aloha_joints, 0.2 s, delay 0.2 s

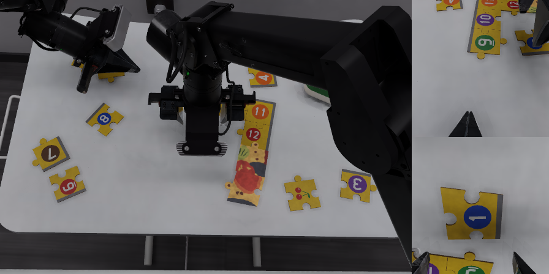R joints 45 137 103 -54 2 -136, 333 6 43, 1 0 -100, 1 100 0, 66. L joints -4 141 100 -51 54 97, 426 133 62, -11 -81 -57, -99 13 0, 0. Camera -12 10 711, 42 -2 -91, 0 -100 2
[-0.063, 2.465, 1.738, -0.890, 0.948, 1.684, 0.00, 0.781, 2.382, 1.790, -0.950, 0.042, -2.375, 0.75]

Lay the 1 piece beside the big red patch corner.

[-0.063, 2.465, 1.739, -0.891, 0.948, 1.684, 0.00, 0.782, 2.393, 1.785, -0.937, 0.035, -2.376, 0.76]
